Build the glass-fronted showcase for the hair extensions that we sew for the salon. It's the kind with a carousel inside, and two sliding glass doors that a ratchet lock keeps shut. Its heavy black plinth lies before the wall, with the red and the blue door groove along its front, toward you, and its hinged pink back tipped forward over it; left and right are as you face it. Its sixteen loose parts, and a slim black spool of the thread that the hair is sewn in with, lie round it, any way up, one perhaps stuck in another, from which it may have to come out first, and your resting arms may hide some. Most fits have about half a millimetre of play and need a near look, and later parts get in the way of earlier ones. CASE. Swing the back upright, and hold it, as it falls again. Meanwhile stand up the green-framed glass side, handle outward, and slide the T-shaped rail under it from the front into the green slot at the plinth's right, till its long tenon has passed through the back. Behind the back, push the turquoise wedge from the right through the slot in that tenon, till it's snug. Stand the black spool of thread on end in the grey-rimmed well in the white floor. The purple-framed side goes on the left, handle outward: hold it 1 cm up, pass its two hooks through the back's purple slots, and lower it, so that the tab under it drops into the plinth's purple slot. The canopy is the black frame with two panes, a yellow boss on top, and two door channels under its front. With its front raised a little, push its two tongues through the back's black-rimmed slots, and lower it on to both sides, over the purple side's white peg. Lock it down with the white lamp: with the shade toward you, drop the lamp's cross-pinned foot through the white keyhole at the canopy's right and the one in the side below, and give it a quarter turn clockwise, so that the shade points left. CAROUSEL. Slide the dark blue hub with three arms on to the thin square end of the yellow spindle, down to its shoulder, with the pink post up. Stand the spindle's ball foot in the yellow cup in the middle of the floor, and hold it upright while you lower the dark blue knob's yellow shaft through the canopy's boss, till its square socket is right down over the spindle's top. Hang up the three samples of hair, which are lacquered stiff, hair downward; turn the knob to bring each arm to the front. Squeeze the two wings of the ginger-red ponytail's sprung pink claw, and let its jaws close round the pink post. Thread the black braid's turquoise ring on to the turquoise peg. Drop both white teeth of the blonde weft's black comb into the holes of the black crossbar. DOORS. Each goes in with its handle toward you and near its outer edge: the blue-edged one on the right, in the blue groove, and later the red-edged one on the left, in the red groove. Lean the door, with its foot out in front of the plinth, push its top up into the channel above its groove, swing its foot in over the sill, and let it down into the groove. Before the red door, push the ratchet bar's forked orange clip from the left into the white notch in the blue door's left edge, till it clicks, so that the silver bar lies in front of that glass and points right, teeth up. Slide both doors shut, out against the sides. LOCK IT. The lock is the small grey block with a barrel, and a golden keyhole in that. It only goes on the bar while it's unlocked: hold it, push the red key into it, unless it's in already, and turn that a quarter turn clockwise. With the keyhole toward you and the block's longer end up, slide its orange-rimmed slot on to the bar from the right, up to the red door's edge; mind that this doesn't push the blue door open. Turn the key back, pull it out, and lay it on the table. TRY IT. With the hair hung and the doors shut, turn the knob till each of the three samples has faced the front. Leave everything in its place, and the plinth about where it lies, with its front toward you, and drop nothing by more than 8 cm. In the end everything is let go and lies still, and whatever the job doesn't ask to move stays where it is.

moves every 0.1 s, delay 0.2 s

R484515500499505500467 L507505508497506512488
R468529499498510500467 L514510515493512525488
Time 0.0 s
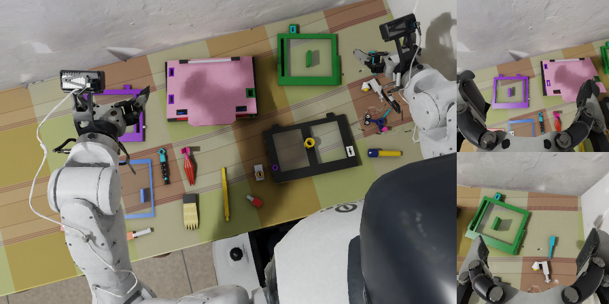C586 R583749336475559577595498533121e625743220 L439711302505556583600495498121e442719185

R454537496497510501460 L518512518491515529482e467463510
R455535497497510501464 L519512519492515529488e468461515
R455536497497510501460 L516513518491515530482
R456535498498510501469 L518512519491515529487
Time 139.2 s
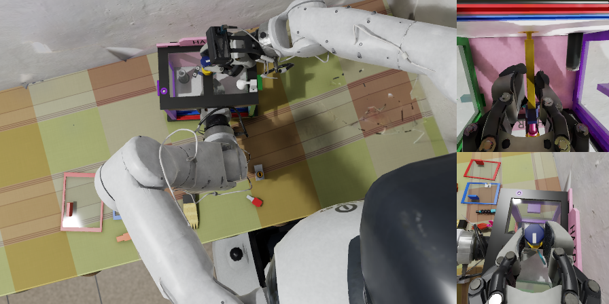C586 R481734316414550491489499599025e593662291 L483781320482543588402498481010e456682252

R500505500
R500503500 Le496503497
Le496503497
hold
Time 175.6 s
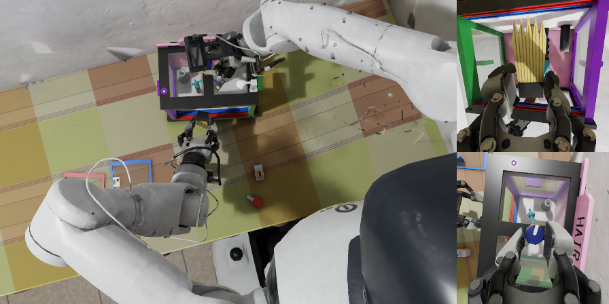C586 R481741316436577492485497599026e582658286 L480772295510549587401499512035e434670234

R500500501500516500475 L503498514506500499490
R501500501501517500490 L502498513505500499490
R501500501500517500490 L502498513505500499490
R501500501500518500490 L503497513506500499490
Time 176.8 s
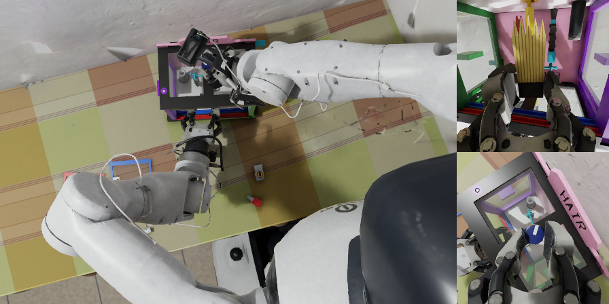C586 R481741318448576538556497583026e582652284 L482770306511535593401499512035e436677236

R500500501500518500490
R500500501500518500490
R500500500500517500490
R500500500500510500490
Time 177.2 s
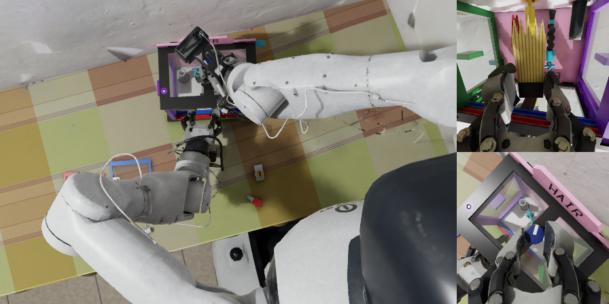C586 R481741318458576549574497568026e579654284 L482770306511535593401499512034e436677236

hold
hold
hold
hold
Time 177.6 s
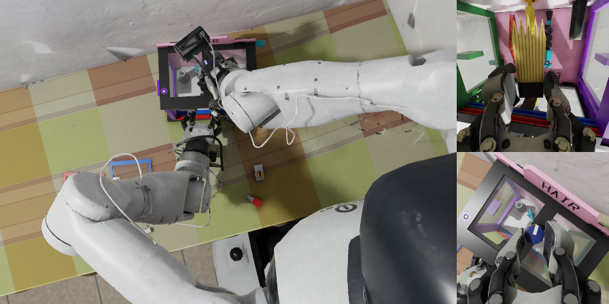C586 R481741318463576553579496561026e577656283 L482770306511535593401499512034e437677237

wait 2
L501500505499498501490
L503500509499497501490
L504499507
L501500506
L499501507
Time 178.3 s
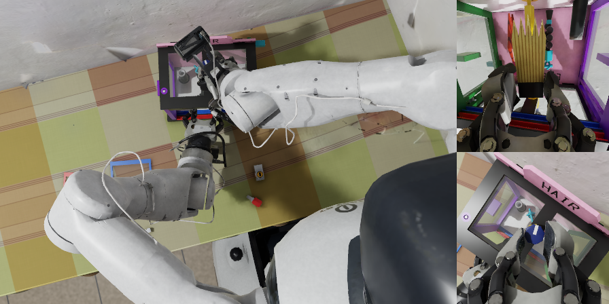C586 R481741318463577553579496561025e577656283 L483770308509535593401499510034e437677238

L500500506
L500501503
L500503501
L500505500
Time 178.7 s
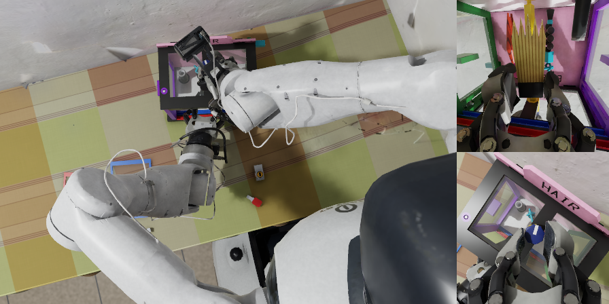C586 R481741318463577553579496561025e577656283 L483770310509535593401499510034e438677238

L500505500
L500506500
L500508500
L499507499
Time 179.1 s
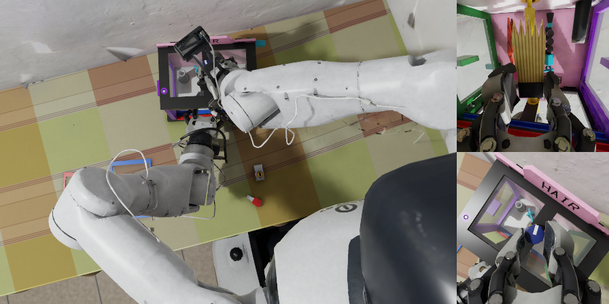C586 R481741318463576553579496561025e577656283 L483771310509534594401499510034e438679239

L499506499
L499506499
L499506499
L499506499
L499505499
L499505499
L499505499
L499505499
L499505499
L499505499
L499505499
L499505499
L499504499497499501490
L499502499496499502490
L499501499496499502490
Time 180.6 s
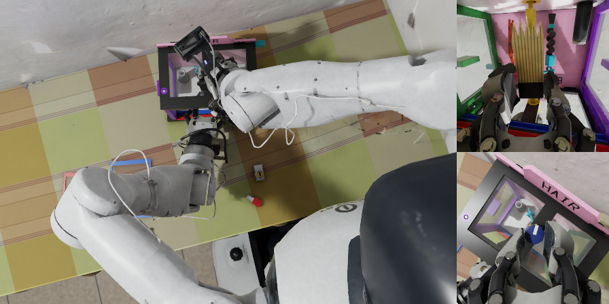C586 R481741318463577553579496561025e577656283 L483771310509534594401499510034e439679239

L499499499497499502490
L499500500
L499502500
L498503500499499500490
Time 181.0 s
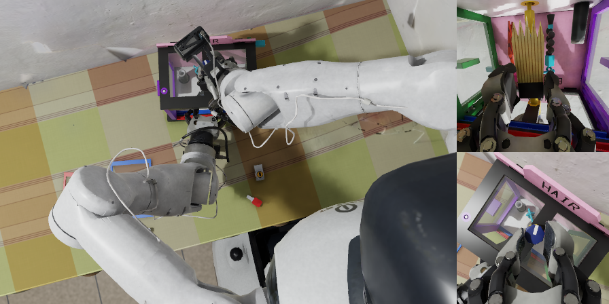C586 R481741318463577553579496561025e577656283 L483771310507538592400497509034e439677239

L498503500
L498504500
L498505500
L498506500
L498506500
L498506499
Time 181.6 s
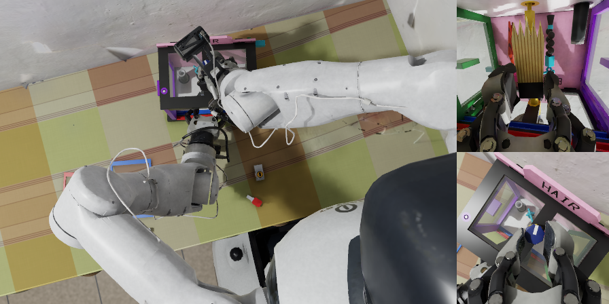C586 R481741318463577553579496561025e577656283 L483771310507537593400497508034e439678239

L498506499
L498505500
L498505500
L498505499
L498505499
L498505499
L498505500
L498505500
L498505499
L498505499
L498505500
L498505500
R500500500500500500540 L498505499
R500500500500500500540 L498505499
R500501500500500500540 L498504499
R500501499499500500528
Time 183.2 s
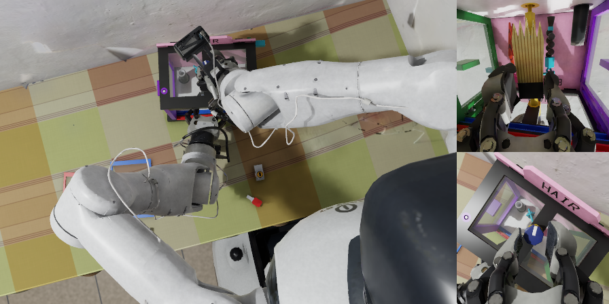C586 R481741318463576553579496561052e577656283 L483773310506538592400497508034e439678239

R500501499499500500515
R500501499500499500506
hold
hold
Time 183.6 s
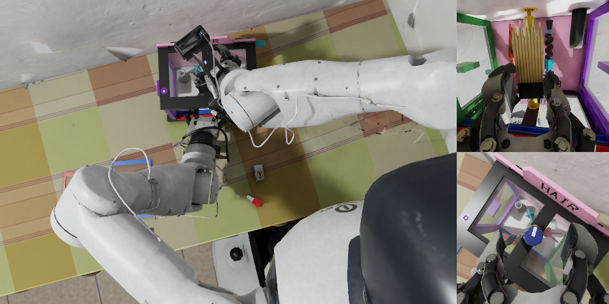C586 R481741318463576553579497561080e577656283 L483773310506538592400497508034e439678239

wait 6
L500500500499500500514
L500500500499500500513
L501499501500500500510
hold
